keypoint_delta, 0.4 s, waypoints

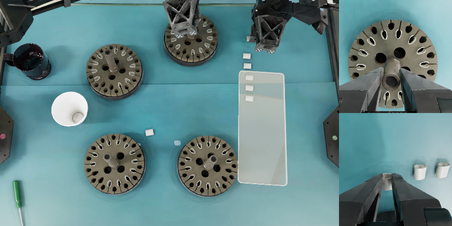R 223 764 423, -12 99 -2, -8 -3 -100, 8. L 67 685 423, 42 91 0, 0 0 -100, 16. Camera 797, 1 96 28, 100 -1 0

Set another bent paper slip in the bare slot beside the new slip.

R497478502482497496511502519 L500500500500500516500500484
